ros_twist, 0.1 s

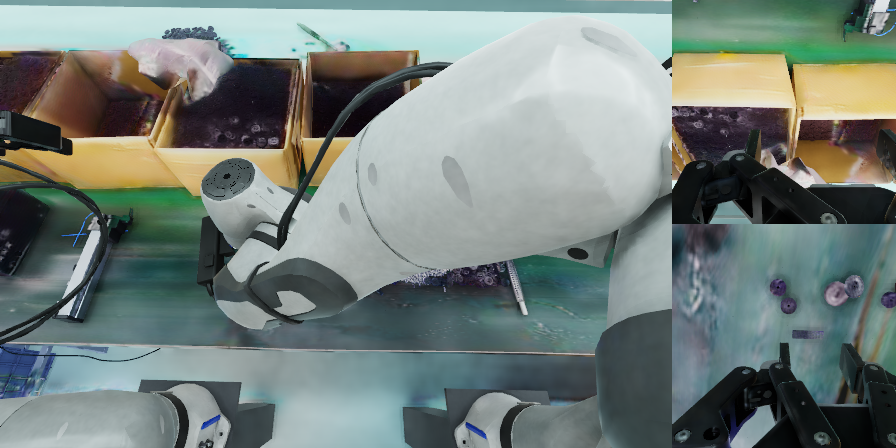R 293 153 56, 0 0 -100, 99 14 0, 43. L 346 427 380, 46 0 -89, -2 100 -1, 88. Camera 67 13 713, 46 1 -89, 3 -100 0

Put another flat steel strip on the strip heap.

right_twist: {linear: {x: -0.007, y: -0.003, z: -0.157}, angular: {x: 0.00, y: 0.00, z: 0.00}}
right_gripper: {position: 0.043}
left_twist: {linear: {x: 0.000, y: 0.000, z: 0.000}, angular: {x: 0.00, y: 0.00, z: 0.00}}
left_gripper: {position: 0.088}
